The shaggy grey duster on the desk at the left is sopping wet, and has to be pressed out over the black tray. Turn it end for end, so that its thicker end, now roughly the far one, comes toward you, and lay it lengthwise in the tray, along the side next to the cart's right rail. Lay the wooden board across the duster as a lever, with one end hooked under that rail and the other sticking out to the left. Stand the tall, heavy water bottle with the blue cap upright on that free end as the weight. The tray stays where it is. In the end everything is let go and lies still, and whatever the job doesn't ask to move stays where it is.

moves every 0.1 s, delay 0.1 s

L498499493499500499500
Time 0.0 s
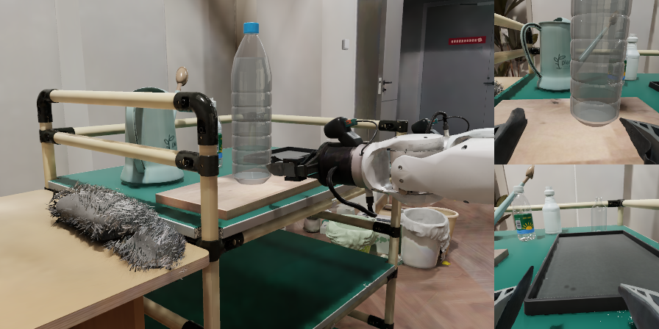C511 R576544515425513565566507575086e685518423 L516538452429511570570498572085e618518352

L497497486499500498500
L494494474498501496500
L492493467497501495500
L491492470497500497500
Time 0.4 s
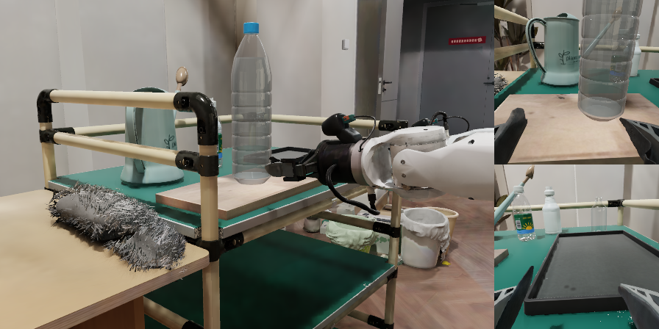C511 R576544515425513565566507575086e685518423 L515537446431516570571496571085e619517348

L493493471497500497500
L492493467497501495500
L490492463497501495500
L493494477
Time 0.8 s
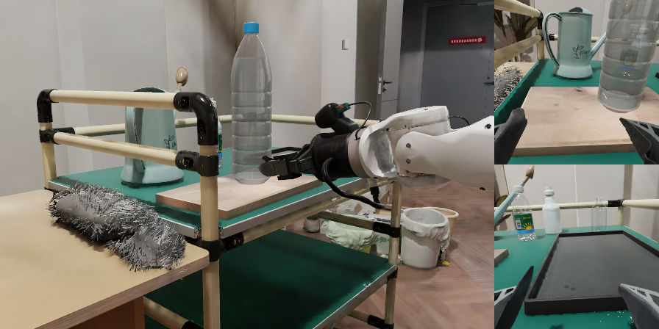C511 R576544515425513565566507575086e685518423 L512534433433524570571494570085e619515341

L491495478498500497500
L488495473497501495500
L482492465496500496500
L480493467497501495500
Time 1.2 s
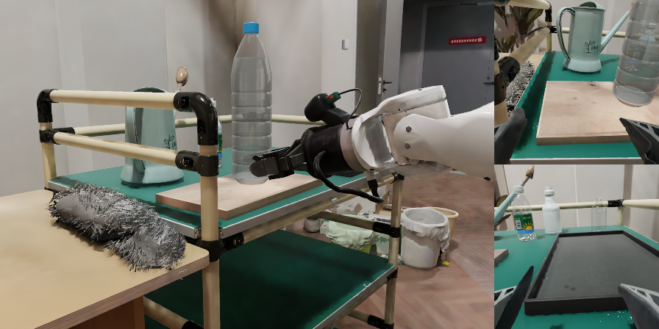C511 R576544515425513565566507575086e685518423 L508533423435530570571492570085e616513335

L478494469497501495500
L476494469496500495500
L484496481497500498500
L483495482498500498500
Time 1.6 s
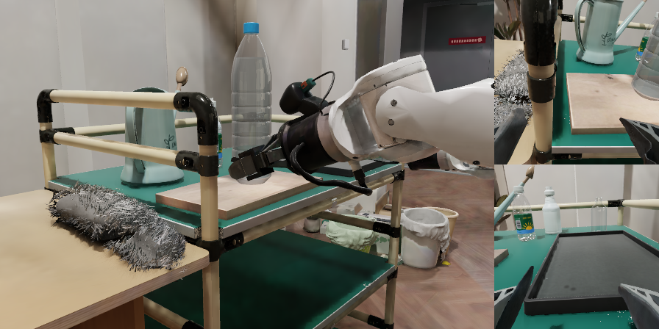C511 R576544515425513565566507575086e685518423 L500531411439538569572489569085e610512330

L480497477498501495500
L474494470497500495500
L483496481498500497500
L482496482498500497500
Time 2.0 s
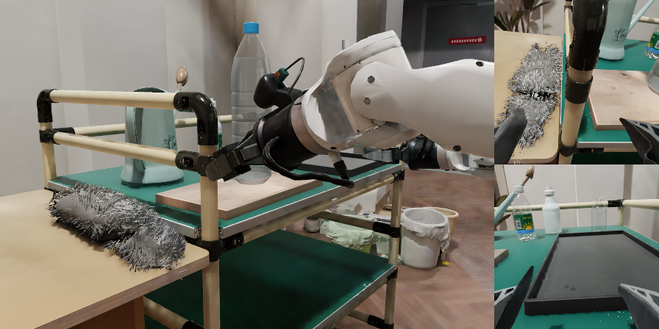C511 R576544515425513565566507575086e685518423 L493530402442544569572487569085e602510326

L479497477497501495500
L473494472496501496500
L469498482496501495500
L464502490496500494500
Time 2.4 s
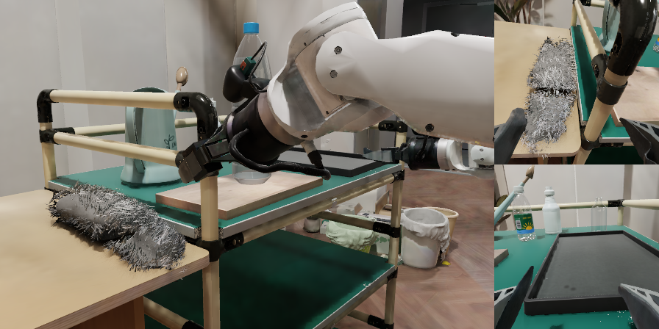C511 R576544515425513565566507575086e685518423 L484529394447551567572485568085e593506323

L474501496498500496500
L476503506499501497500
L474508516498501496500e465489508
L470507519498501497500e462488511
